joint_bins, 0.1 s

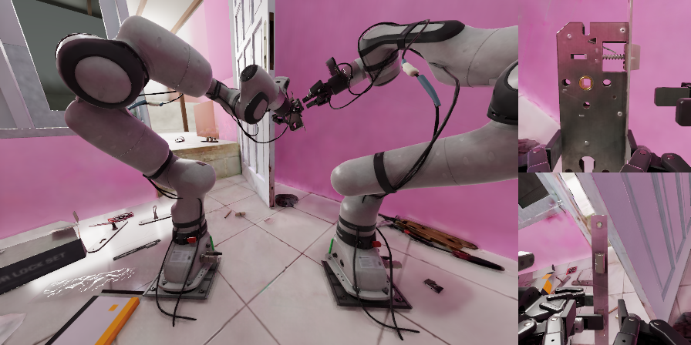R joints 37 -67 -27 -142 23 118 -30, 325 -172 619, 31 82 -48, 75 -52 -41, 50. L joints -23 -46 -29 -153 -2 176 -52, 328 -117 549, 75 -53 -40, -33 -82 48, 68. Camera -532 -1 537, 96 7 -28, 6 -100 -2

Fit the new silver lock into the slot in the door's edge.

128 128 129 126 129 131 128 143 128 128 128 128 128 128 128 80
